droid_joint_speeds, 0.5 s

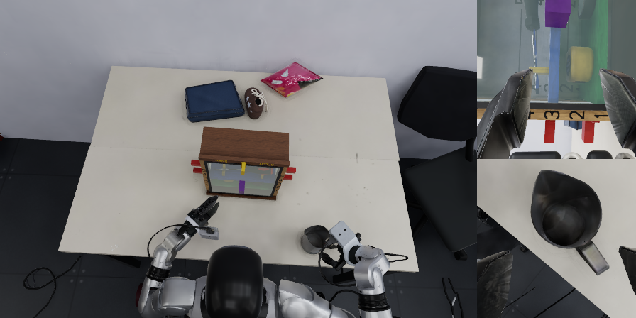R joints 47 -72 -73 -34 44 58 68, 148 -278 145, 37 33 -87, 65 -76 -2, 84. L joints -1 31 2 -30 50 -25 -18, 274 72 130, 75 -66 -1, -6 -5 -100, 51. Camera -18 10 1096, 42 -1 -91, 3 -100 2

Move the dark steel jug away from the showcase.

[0.00, 0.00, 0.00, 0.00, 0.00, 0.00, 0.00, 0.00, -0.14, -0.03, -0.12, 0.02, 0.10, -0.01, -0.03, 0.40]
